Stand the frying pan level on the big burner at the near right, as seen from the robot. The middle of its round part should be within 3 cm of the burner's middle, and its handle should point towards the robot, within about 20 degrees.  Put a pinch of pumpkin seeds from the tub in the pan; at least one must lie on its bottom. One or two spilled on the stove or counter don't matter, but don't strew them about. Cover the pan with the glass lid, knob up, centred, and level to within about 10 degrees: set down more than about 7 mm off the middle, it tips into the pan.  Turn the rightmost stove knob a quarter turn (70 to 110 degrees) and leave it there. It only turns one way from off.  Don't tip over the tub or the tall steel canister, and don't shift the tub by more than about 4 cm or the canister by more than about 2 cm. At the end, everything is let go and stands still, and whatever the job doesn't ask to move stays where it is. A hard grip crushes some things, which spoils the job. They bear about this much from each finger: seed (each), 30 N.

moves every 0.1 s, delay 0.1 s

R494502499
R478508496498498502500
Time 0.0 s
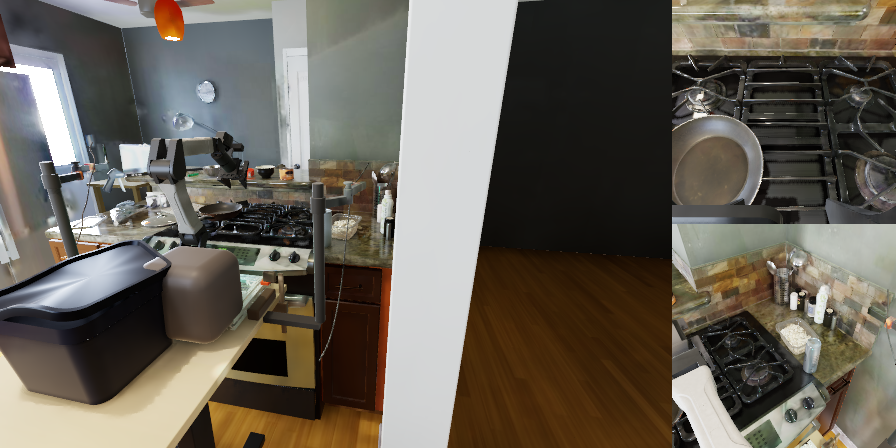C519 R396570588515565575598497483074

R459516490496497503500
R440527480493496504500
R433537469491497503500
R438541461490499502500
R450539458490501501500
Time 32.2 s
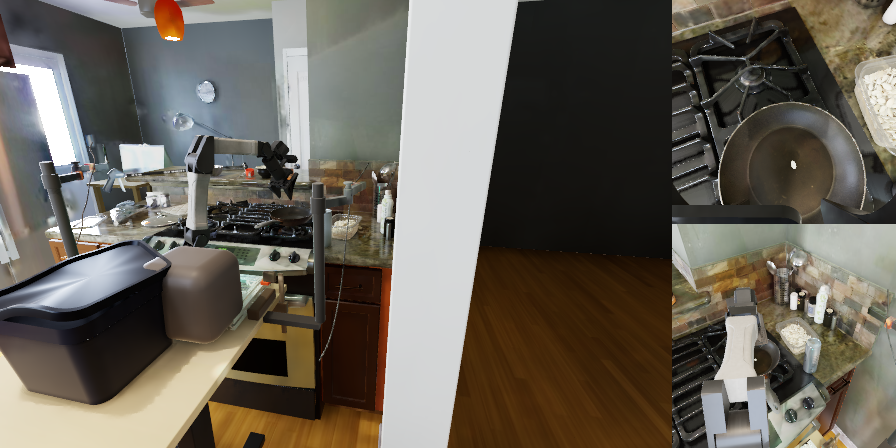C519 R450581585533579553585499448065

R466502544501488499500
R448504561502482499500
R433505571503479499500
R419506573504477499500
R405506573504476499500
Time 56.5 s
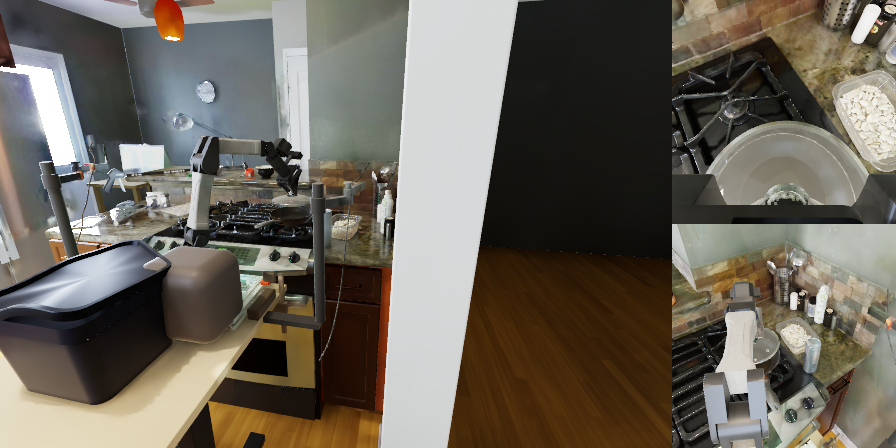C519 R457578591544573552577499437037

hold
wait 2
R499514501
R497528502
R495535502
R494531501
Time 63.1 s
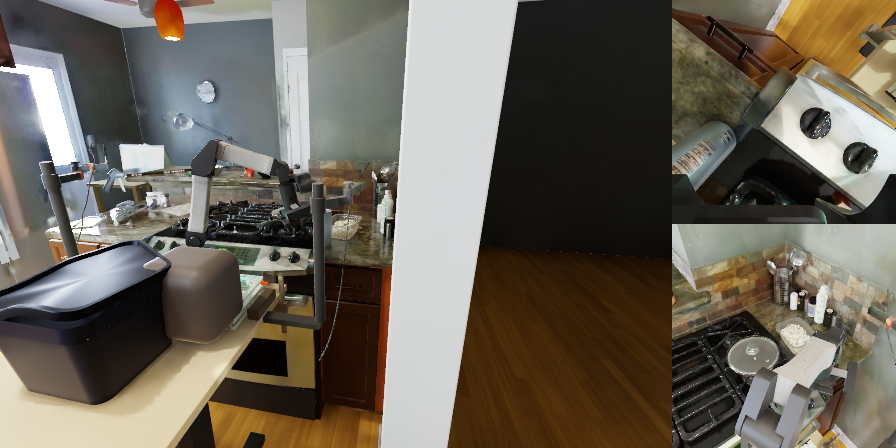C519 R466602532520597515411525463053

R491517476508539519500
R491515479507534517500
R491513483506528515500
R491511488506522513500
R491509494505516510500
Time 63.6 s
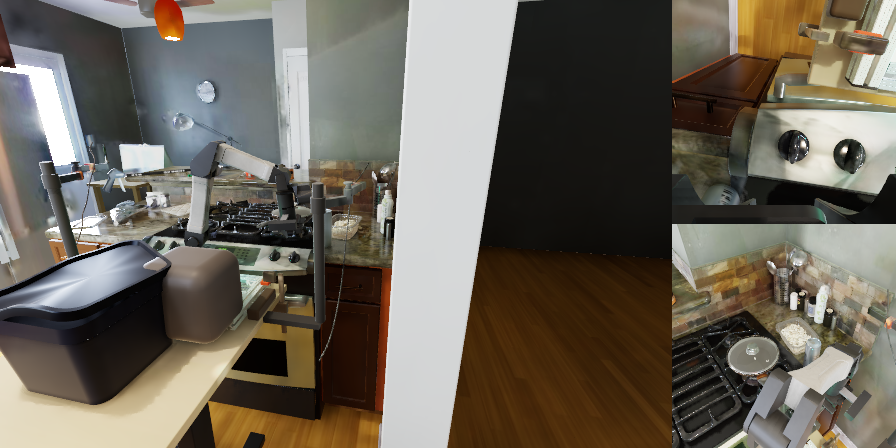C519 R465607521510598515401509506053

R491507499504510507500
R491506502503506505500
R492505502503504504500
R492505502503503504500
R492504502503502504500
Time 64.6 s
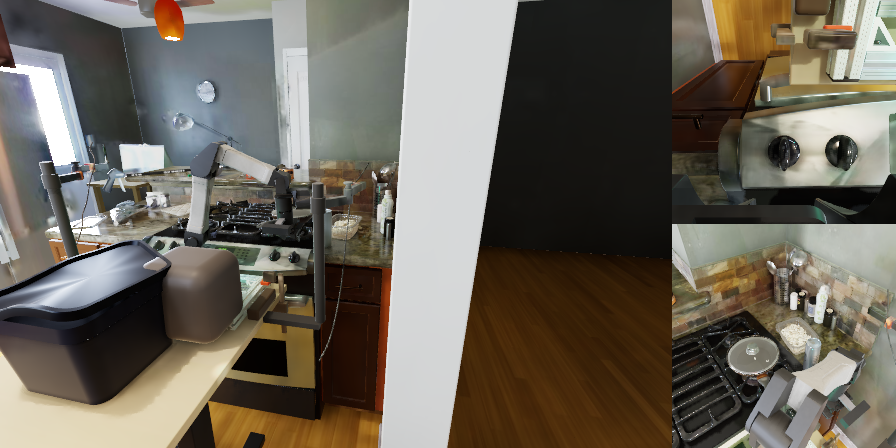C519 R462609521504598517401501517053

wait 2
R501514502500500499486
R502527504500500500486
R503534506500500499495
R508532507500500498507
R511520506500500496500
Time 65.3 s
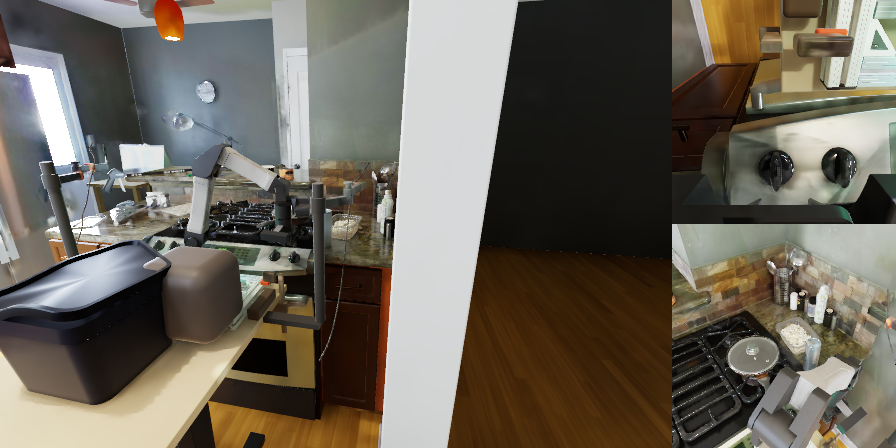C519 R460617521501598517402497518041

R513515507500499495495
R511513508500499495495
R509514508500499496500
R506515507
R506513507
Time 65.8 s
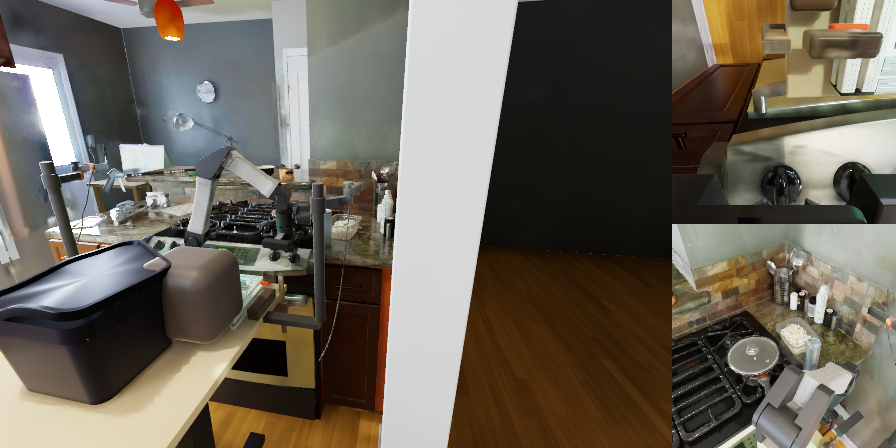C519 R461623521503598517402499519035

R506511507500499497500
R506510507
R506510507
R505509506
R505507505
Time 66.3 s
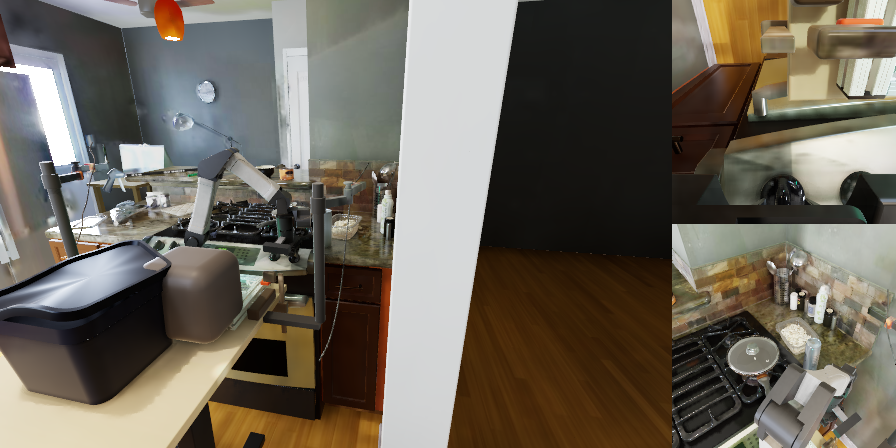C519 R462627522503598517402500519035

R504504505
R504502505
R503502505
R503502505
R502502504
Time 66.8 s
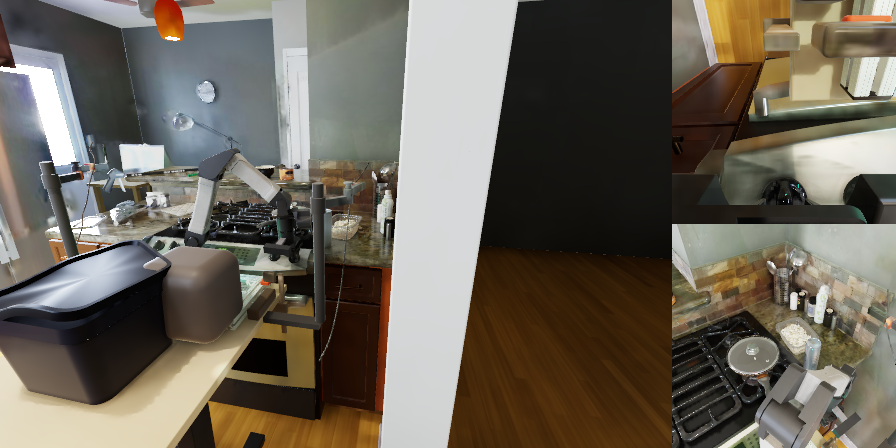C519 R462627523504598517402501519035

R502502502
hold
hold
hold
hold
R500500500500499500465
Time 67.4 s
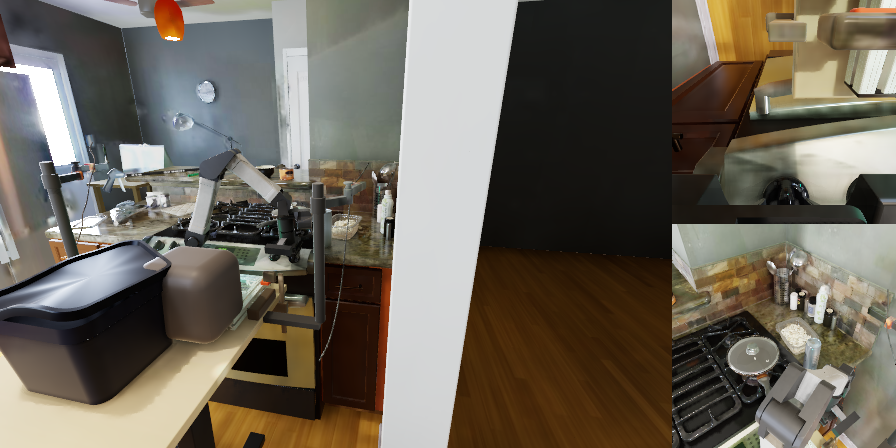C519 R463628523505598517402502518035

R500500500500499500465
R498500500500499501478
R500500500500500500490
R500500500500500500490
R500500500500499500490
R501500500499492496490
R501500500498486492490
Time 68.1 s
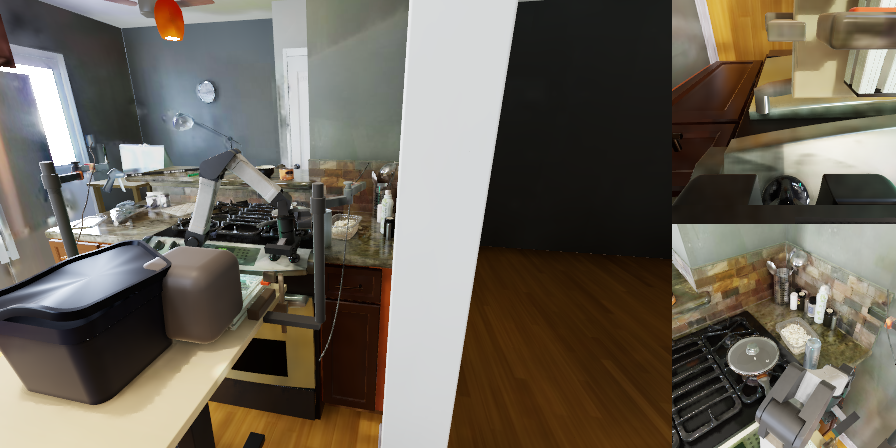C519 R463628524505598518402502518010

R501500499497480488490
R501500499497477486490
R501500500497475484490
R501500500496474484490
R501500500496473484490
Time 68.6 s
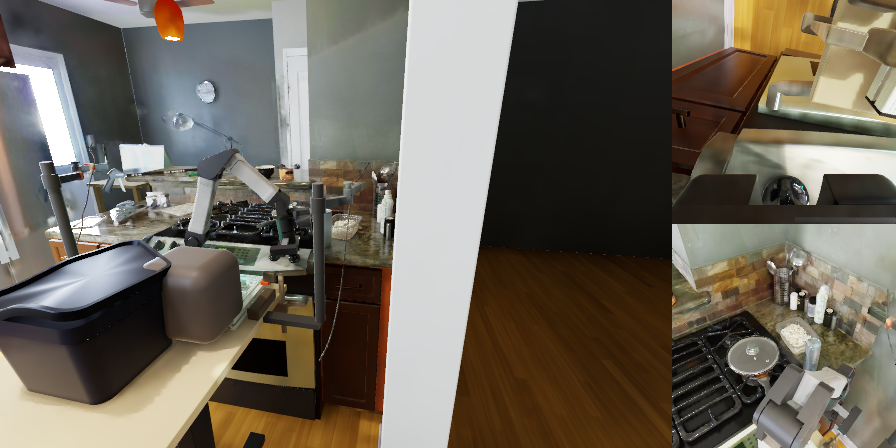C519 R463628523512598518401512499010

R501500499496473484490
R501500499496473484490
R501500500496473483491
R501500500496473483491
R501500500496473483491
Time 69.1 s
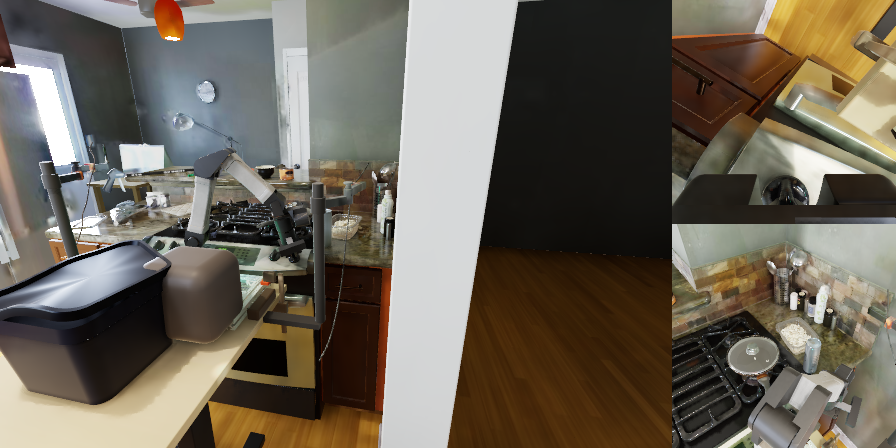C519 R464628524524595520411530466010

R502500500496474484491
R501500500497474484491
R501500500497473484491
R501500500497473483491
R502500500497473483491
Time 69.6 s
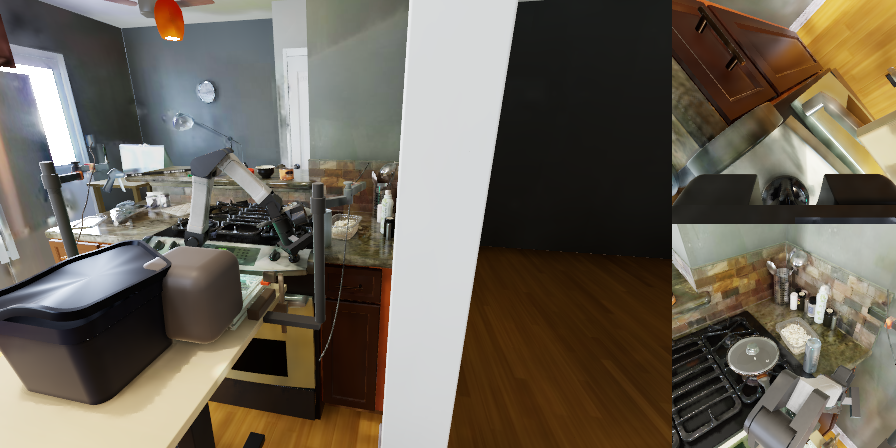C519 R465628524533591526431542441010

R502500500496473483491
R501500500496474483490
R502500500496474483491
R502500500496474483491
R501500500496474483491
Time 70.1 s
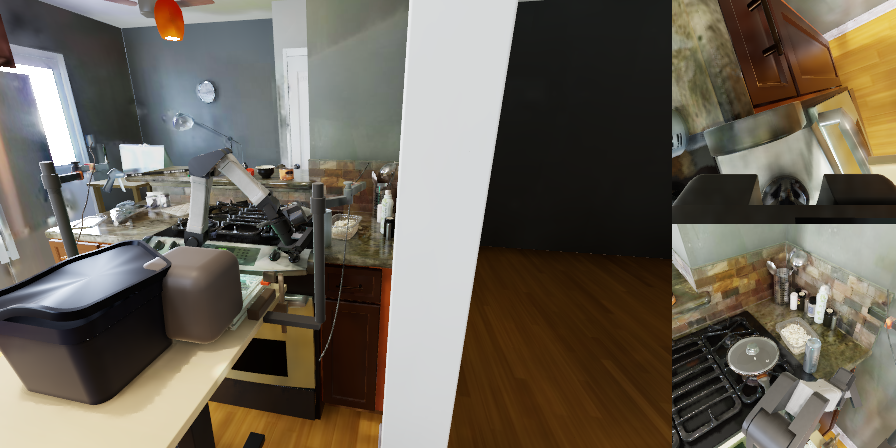C519 R465627524539585535460550423010

R501500500496474483491
R501500500496474483491
R501500500497480486491
R502500500498486490491
R502500500498492493491
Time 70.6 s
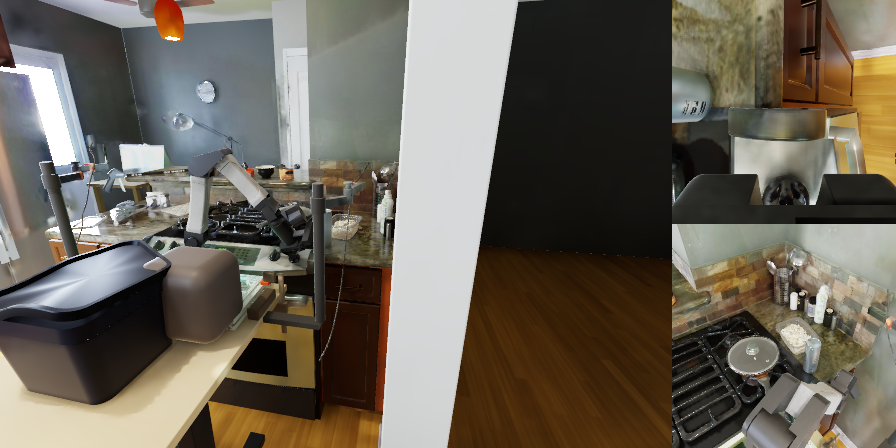C519 R466627525541580544490552415010

R501500500498495495491
R501500500499496496525
R502500499499497496525
R502500500499498497523
R500498504502498498500
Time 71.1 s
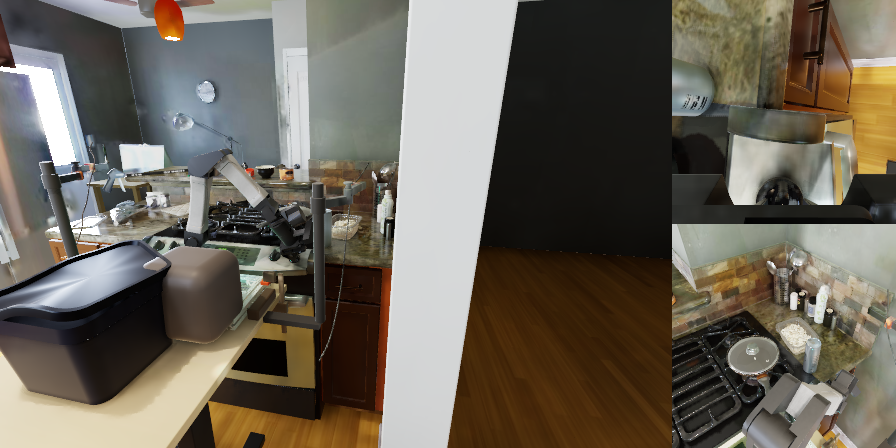C519 R466627524542580544497549413031

R499498505502499498500
R499498505
R498498504
R497499504
R496499504
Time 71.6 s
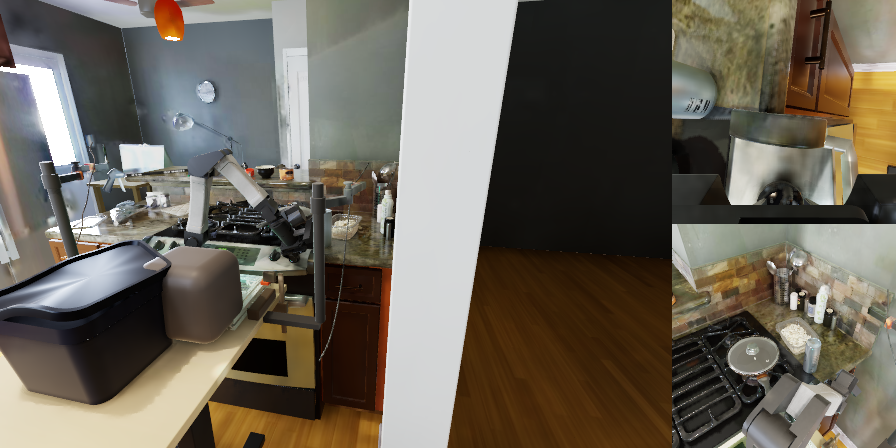C519 R467627524543579544498549413034

R492482495
R486467486
R482451477
R482441469
R489454476
R491473487
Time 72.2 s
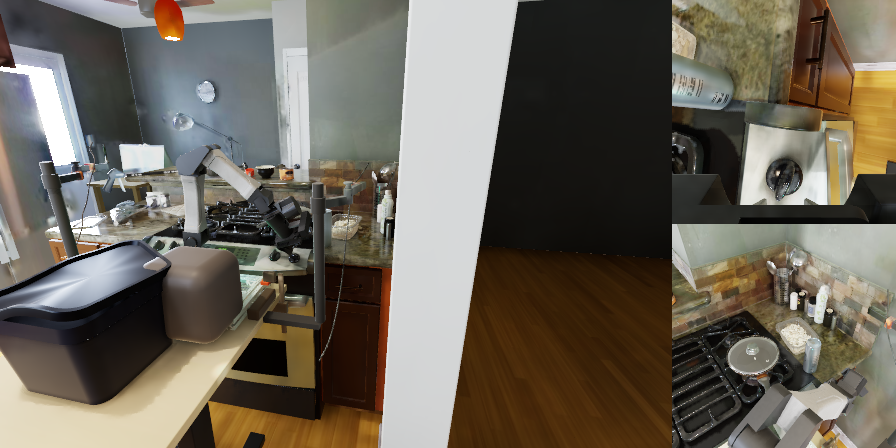C519 R463616518544577546499551414034

R489490495500498503500
R490495496500499504500
R494494496
R497494496
R500493496
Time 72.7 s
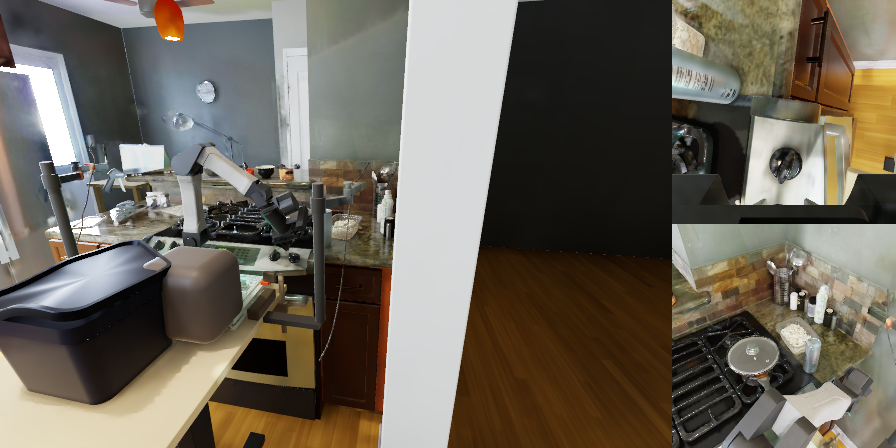C519 R461613517541578547499552414034

R502493496
R503494497
R502495498
R502497499
R501498499
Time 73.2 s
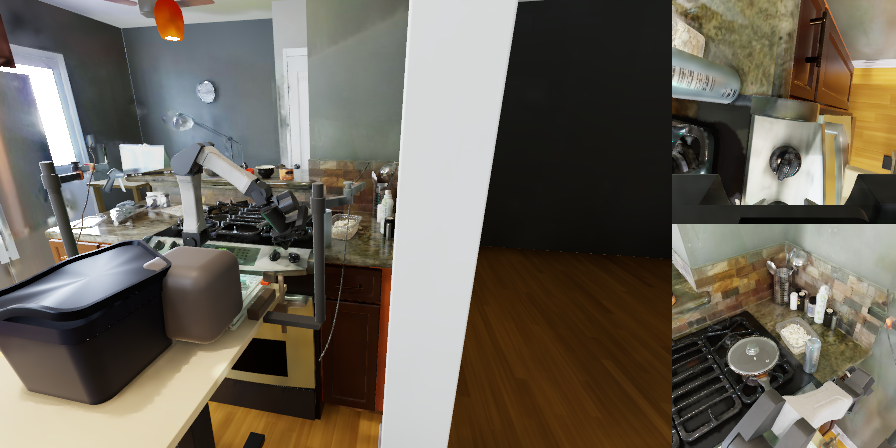C519 R461611516541578546499551414034

hold
hold
hold
hold
hold
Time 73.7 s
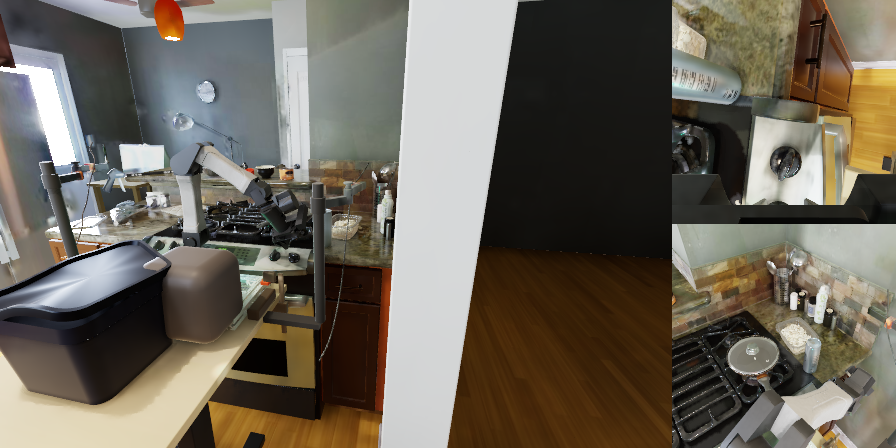C519 R461611516542578546499551414034

hold
hold
hold
hold
hold
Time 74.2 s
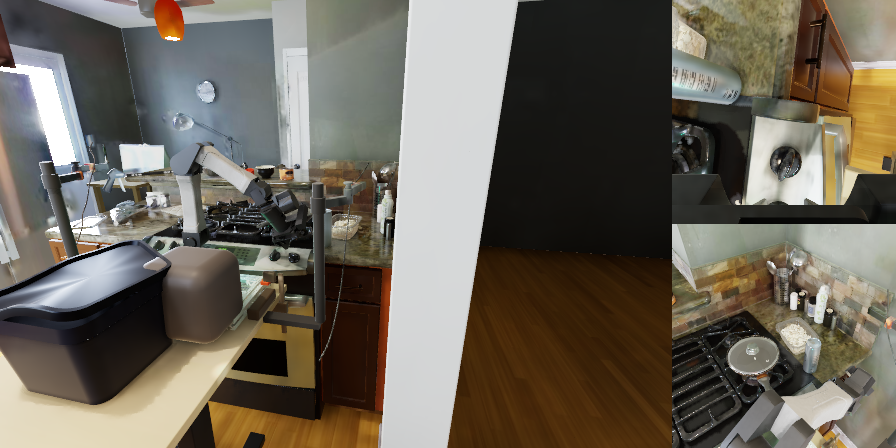C519 R461611516542578546499551414034

hold
hold
hold
hold
hold
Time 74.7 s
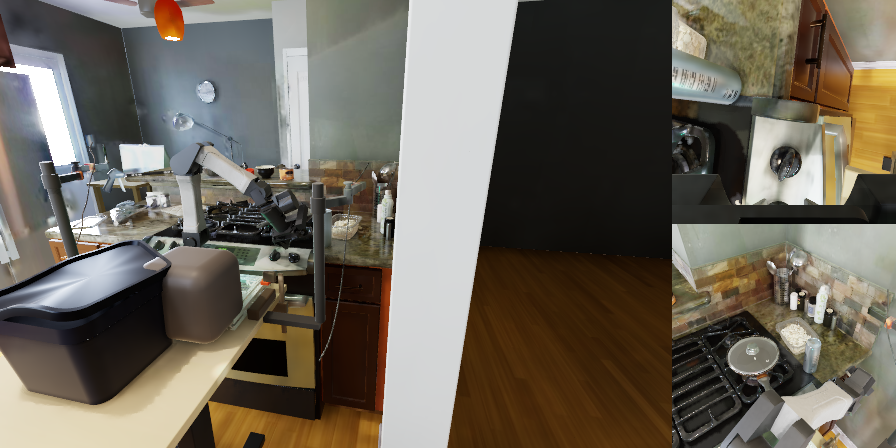C519 R461611516542578546499551414034

done
